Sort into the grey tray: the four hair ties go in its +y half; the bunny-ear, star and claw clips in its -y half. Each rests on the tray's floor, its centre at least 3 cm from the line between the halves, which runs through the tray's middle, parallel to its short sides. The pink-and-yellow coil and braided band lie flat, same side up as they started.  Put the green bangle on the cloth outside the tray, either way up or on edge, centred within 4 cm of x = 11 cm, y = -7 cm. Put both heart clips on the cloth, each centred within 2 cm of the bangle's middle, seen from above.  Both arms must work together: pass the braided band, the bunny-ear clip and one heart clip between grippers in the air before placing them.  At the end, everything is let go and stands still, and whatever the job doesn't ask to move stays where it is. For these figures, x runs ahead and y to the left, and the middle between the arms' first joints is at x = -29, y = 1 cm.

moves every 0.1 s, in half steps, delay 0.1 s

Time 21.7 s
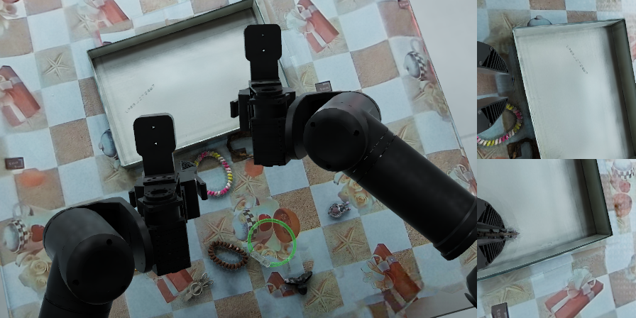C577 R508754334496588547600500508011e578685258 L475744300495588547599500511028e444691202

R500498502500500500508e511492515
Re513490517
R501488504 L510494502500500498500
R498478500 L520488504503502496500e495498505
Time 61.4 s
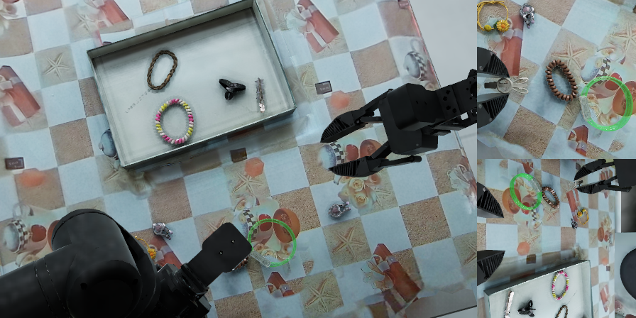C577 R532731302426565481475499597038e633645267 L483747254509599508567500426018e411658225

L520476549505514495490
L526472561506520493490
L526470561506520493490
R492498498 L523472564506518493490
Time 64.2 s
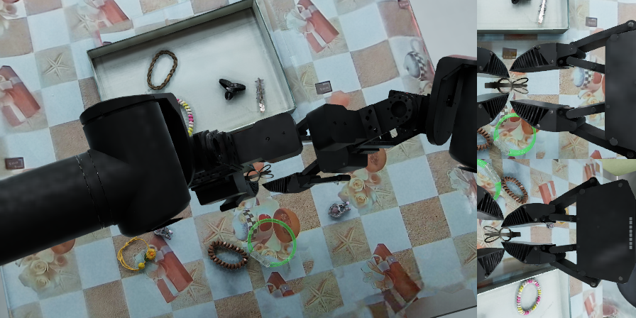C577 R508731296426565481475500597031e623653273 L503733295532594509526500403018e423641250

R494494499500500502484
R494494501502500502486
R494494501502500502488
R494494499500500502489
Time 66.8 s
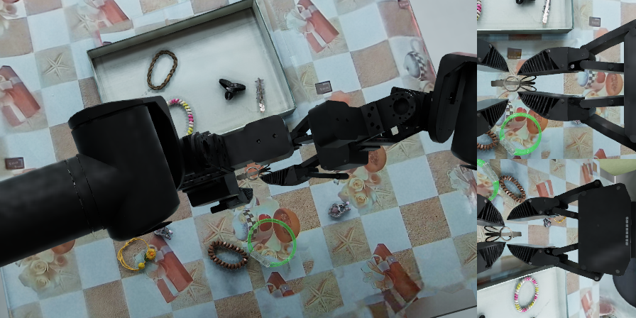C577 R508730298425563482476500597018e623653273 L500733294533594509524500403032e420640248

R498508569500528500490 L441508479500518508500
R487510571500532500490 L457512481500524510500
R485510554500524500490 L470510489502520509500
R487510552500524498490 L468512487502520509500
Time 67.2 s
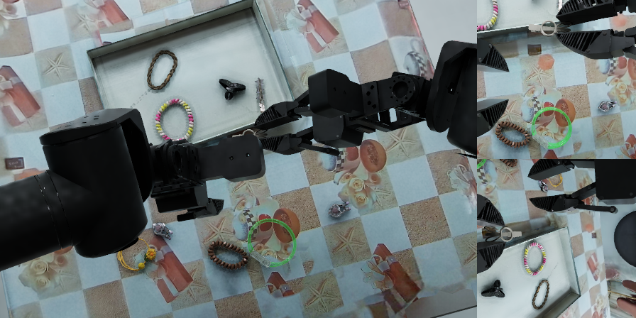C577 R506730311422563497496499600018e621654273 L490735290529595505511502401033e415636244

R484514564500530498490 L466514485502526511500
R485510554500524500490e478526499 L470512488500522510500
R487516552498524500490e474530497 L472512488500522510506
R485518562498530500490 L470516489502526511506e496494497
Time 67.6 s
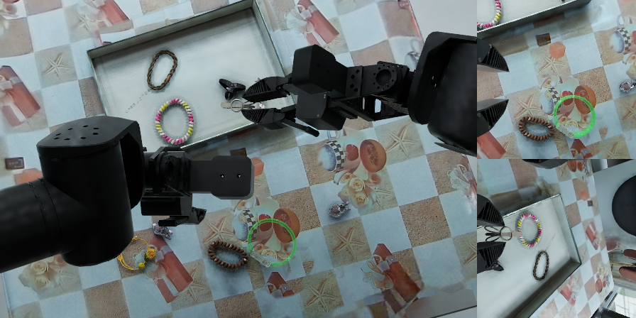C577 R503731321423563510511499599018e617657274 L485737288525597502496503400033e414633244

R485516554500526500490 L470516489502522509505e495498495
R486518554500524500490 L470516488500522508500
R485524562498528500490 L466518487502526511500
R486522554498526500490 L470516489502522511500
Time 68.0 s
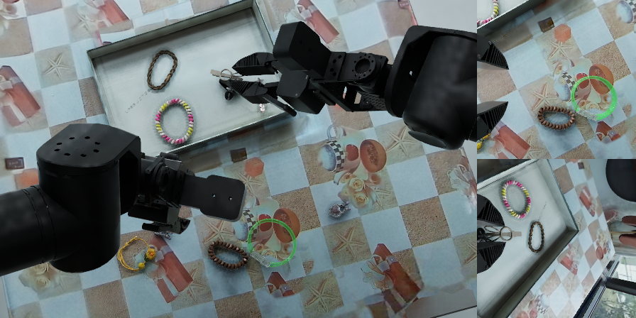C577 R498733333425562524530499595018e611662275 L480740286519598499478504403038e414631244

R487524552500526500490 L470518488500522510500
R487530561500528498490 L468520489502526511500
R490528549498522498490 L470518489502522511500
R494542540498518500490 L468520487502524511500
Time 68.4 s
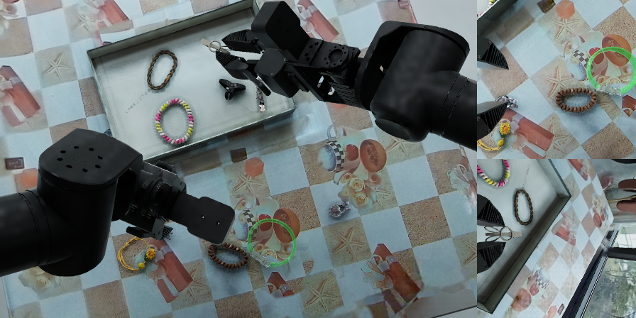C577 R493737347431561539549499587018e600667276 L474744283511599498459503409038e414629245

R498560538498518500490e446532486 L466524489501528513500
R503550517498510498490 L473518490500516508500
R507548504 L483510494501510504500e498504498
R509552504 L484508497501512504500
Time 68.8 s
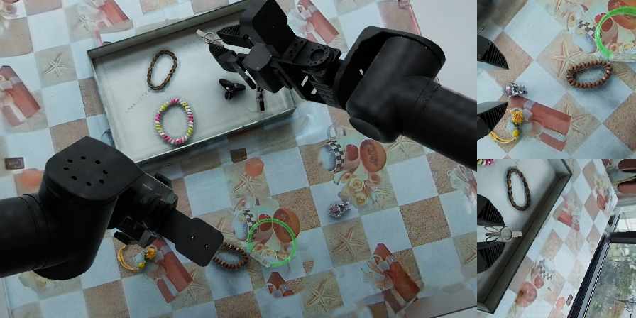C577 R491744352435561545557500582018e591672274 L469748281505600498445501417038e415628246

R509550496 L489508496499506504500
R511534494 L494504499
R509516498498502498514
R505512497498502498512
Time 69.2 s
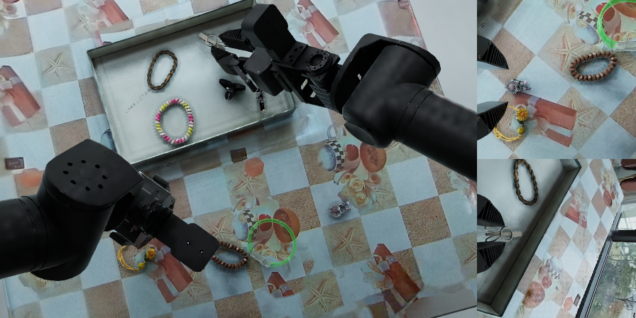C577 R492750353435561545557500582018e588673274 L467749281503600498442500419038e415628246

R505510497500500498509
R507508497
R509500498
R509490496
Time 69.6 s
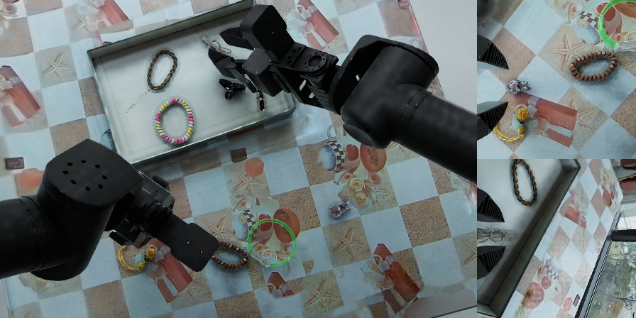C577 R491750353435561546557500582028e588673273 L467749281503600498442500419038e415628246

R508478500
R508472502
R507476504
R508484502
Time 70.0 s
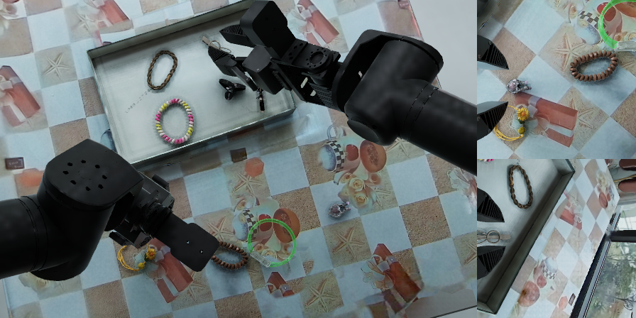C577 R491745352435561545557500582028e591672274 L467749281503600498442500419038e415628246

R508488502
R508494502
R508494502
R510494502
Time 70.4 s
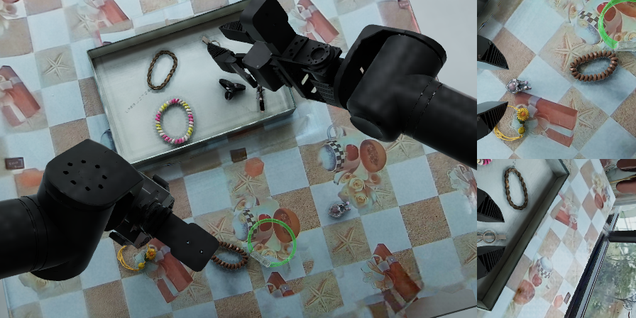C577 R491742352435561545557500582028e592671275 L467749281503600498442500419038e415628246

R509490504
R508492502
R508496502
R508502502
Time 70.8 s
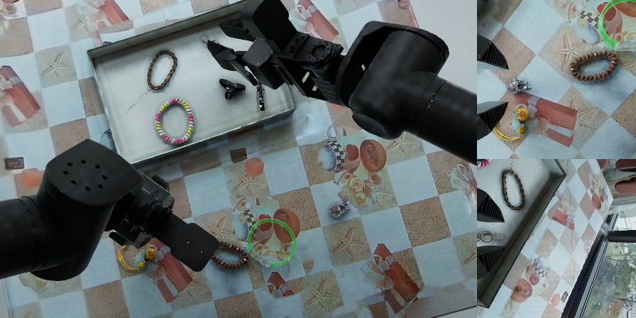C577 R491740352435561545557500582028e593670275 L467749281503600498442500419038e415628246

R510506502
R510506502
R510506502
R510506502
R510506502
R506506501
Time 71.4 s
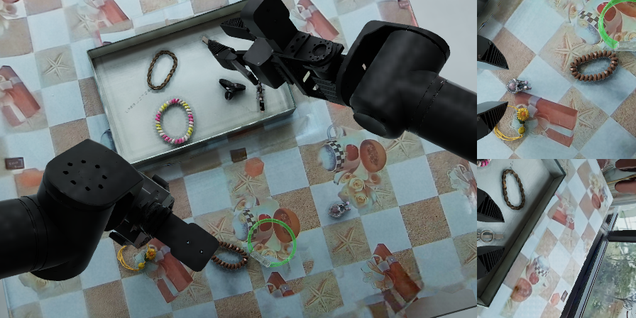C577 R491740352435561546557500582028e594670275 L467749281503600498442500419038e415628246

R504504499
R502504498
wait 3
R509498488498496498500 L498508498500496500500
R518494475498494498500 L498514498500492500500
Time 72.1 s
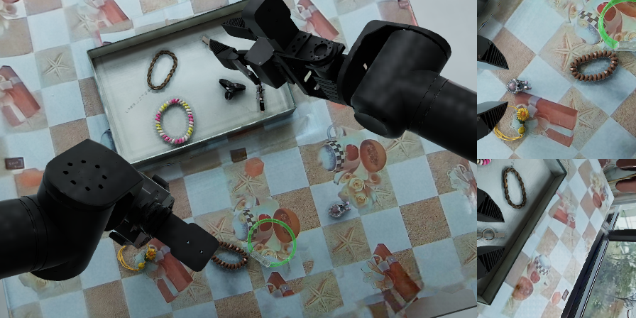C577 R492740352435561545557500582028e595670275 L467749281503600498442500418038e415628246

R529488459500488500500 L500524498500490500500
R537486442500482500500 L502528500500490498500
R533490450500484500500 L502526498500492498500
R531488449500486500506 L502516500500496500492
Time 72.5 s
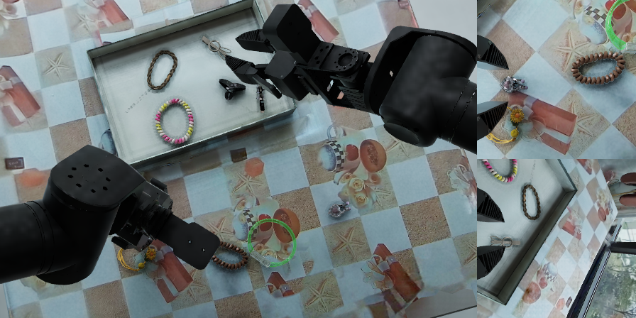C577 R499737345432562540550499587028e605668273 L466754280503600498448500415038e416632246

R535488442498482498506 L504510501500500500492
R539488441498482498500 L504510503500500498484
R537486440500482500500 L502506502500500498484
R540490437500482500500 L502502502502500500484
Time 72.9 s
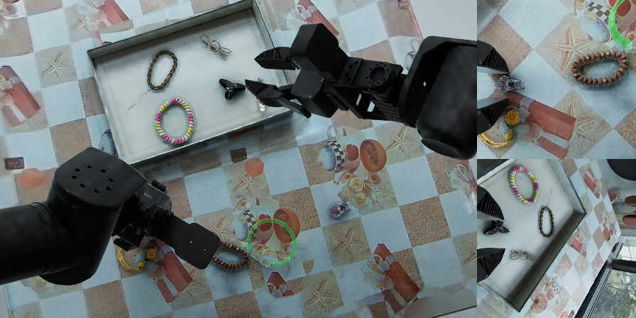C577 R506734334428562531539499592033e615663270 L467756280503600498449500414026e417634246

R541492439498482498500e549484471 L502498500502500500485
R538492438498482498500e545482471 L502500500500500500487
R539490441500484500500 L502500500500500500488
R541492441500482500500 L502500500500500500492
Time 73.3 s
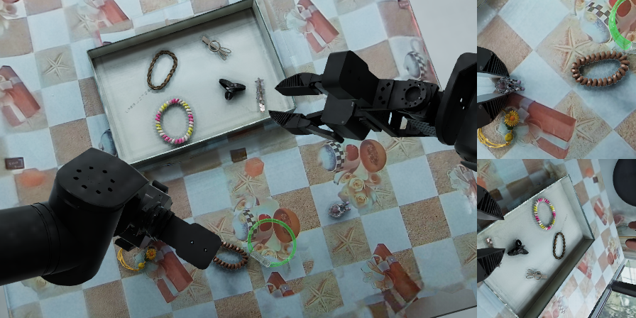C577 R514732322426563522527499596033e626659265 L467756280502600498449500414019e417634246

R542496437498482500505 L500500500500500498492
R542496437498482498505 L500500500500500498492
R539498439498482498500
R539498439498482500500
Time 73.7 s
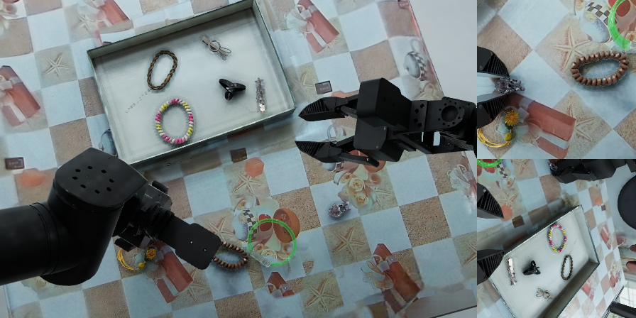C577 R523731310424564512515499599037e634653261 L467756280503600498449500414019e417634246

R541500439498484500500
R535502448498486498500
R525500458498488498500 L502490502
R520498465500490500500 L502480500498500498490
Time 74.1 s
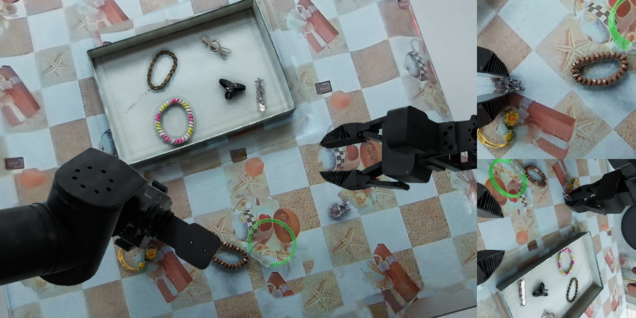C577 R530731301424564504505500600038e639647257 L467756280503600498449500414019e417634246

R513500478 L502472500497500495490
R504504489 L502470502497500493490
R499502496 L502474502497500493490
L500478502
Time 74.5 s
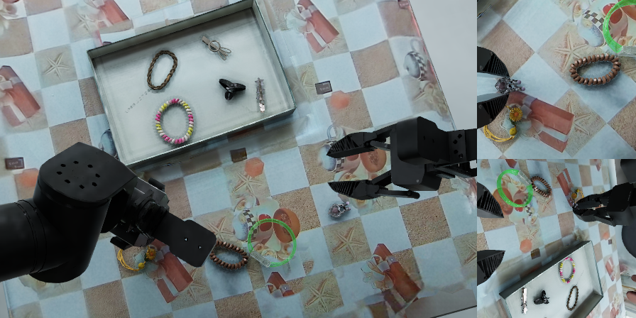C577 R533730297423564501501499600038e641645256 L467752280507600496449500414019e414631244

L500482502498500498490
L502482502497500495490
L502482502497500495490
L499482504497500495490
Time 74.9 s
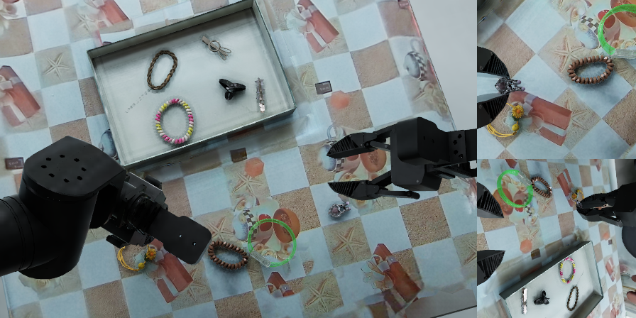C577 R533730296424564501501499600038e641645256 L467749279509599494448500414019e413629243

L502488502
L499494504
L502496502
L502496502
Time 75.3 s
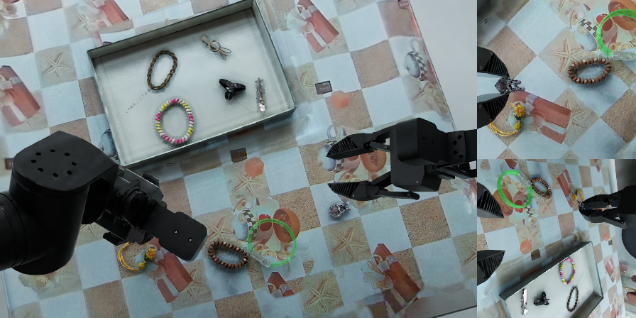C577 R532730296423564501500499600038e641645256 L467747280511599493448500414019e412628242

Le495506495
Le495506495
hold
hold
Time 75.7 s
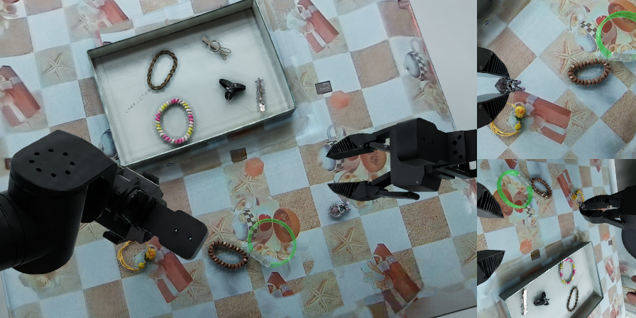C577 R532731296423564501500499600038e641645256 L467746280511599493448500414019e411629242

hold
L511494504500494498490
L525486509499488496490
L545476518498482491490
L560470527498476489490
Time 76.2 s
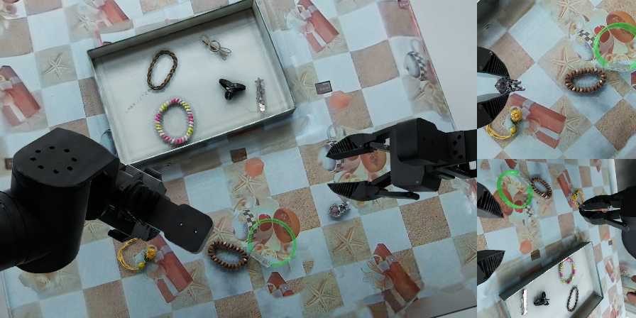C577 R532731296423564501500499600038e641645256 L470745281513599493454500411019e412629242

L550476523500482490490
R490498498 L551478521498482489490
R480498498 L559476523496474489490
R478494497 L558476526500478492490
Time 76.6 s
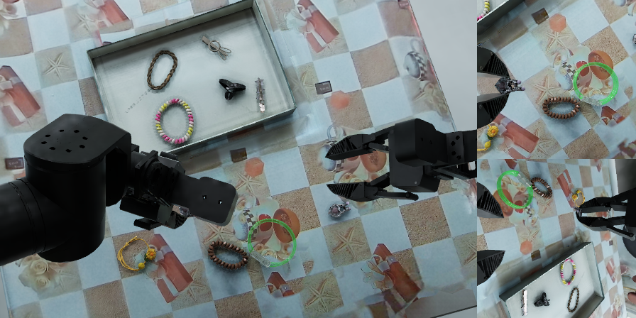C577 R532731296424565501501500600038e640646256 L480740286521598494469501405019e414631244

R462494498 L558480525498478489490
R444494496 L564482526497474487490e518534510
R446492495 L552484525498478491490e515532507
R453494498 L550488517500482492490
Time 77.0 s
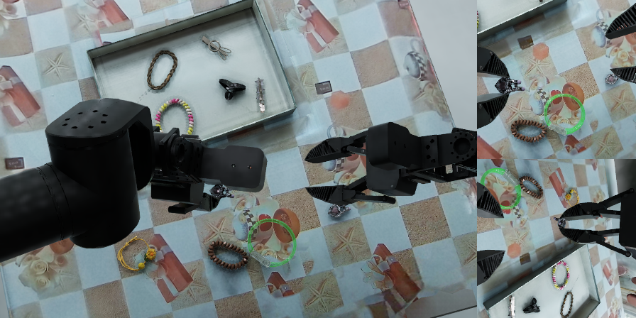C577 R525731295424565501501500600038e638649258 L490736290528596497485501401019e417634246

R455498501 L548490516499484494490
R453496498 L542492513497488493490
R469496500 L530494511499492496490
R476496499 L517498506500494498490
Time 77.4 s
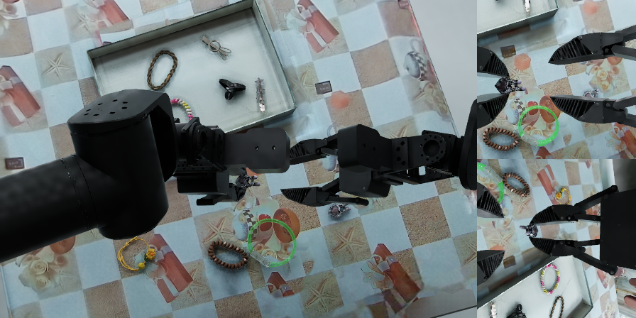C577 R516731294424565501500500600038e633654261 L500734293533594499496500400019e421638249

R479498502 L514500503
R480496500 L512500501
R483498503 L512500501
R485498503 L510498502500498498490
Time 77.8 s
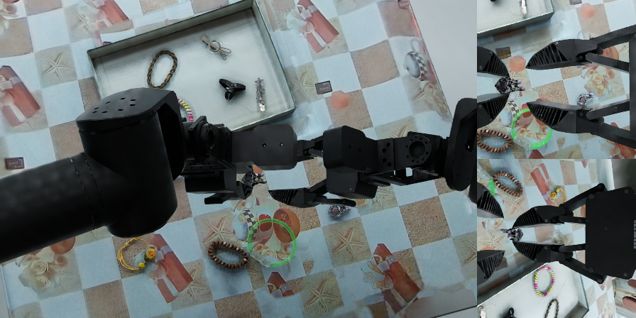C577 R511731294423564500500500600038e630656262 L502734294533594500498500400019e422640249

R491498504 L506500501
R491498504
R489500504
R489498502
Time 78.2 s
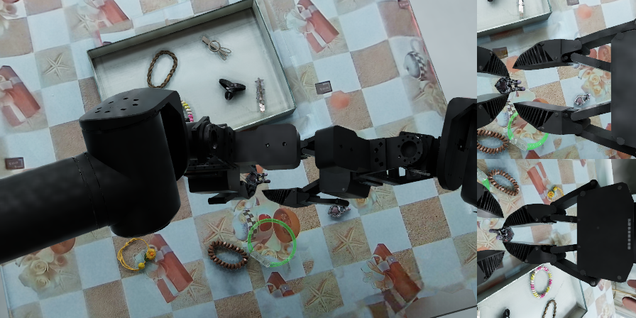C577 R509731294423564500500500600038e629658263 L503734294534594500499500400019e423640250

R497500504500500500492
R499498504500500500492
R499498504500500500484
R500498502500500500484
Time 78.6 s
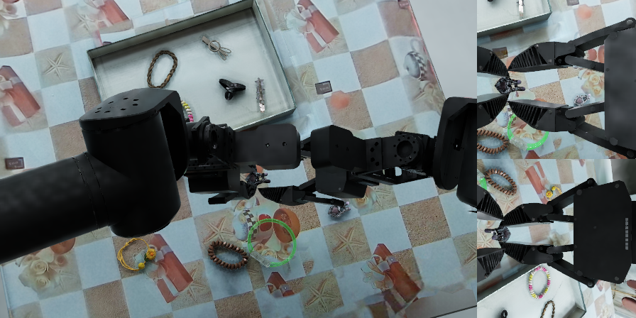C577 R508731294423564500500500600031e628658264 L503734294534594500499500400019e423640250

R500498502500502500484
R500498502500502500486
R500498502500500500488
R500498502500500500490
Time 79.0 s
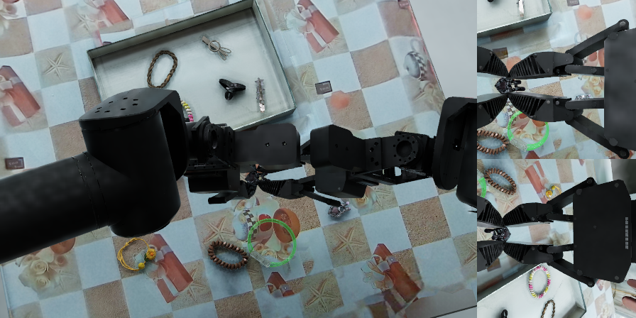C577 R508731294423564500501500600015e628658264 L503734294534594500499500400019e423640250

R500498502500500500494
R500498502500500500494
R500498502500500500494
hold
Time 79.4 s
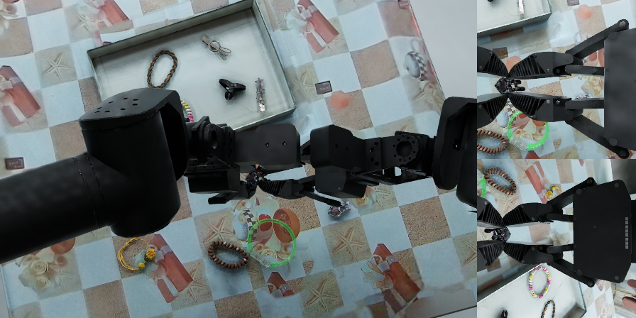C577 R508731294424564500500500600015e628658264 L503734294534594500499500400019e423640250

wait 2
L500500500500500500515
L500500502500500500515
L500500502500500500512
L500498500500500500505
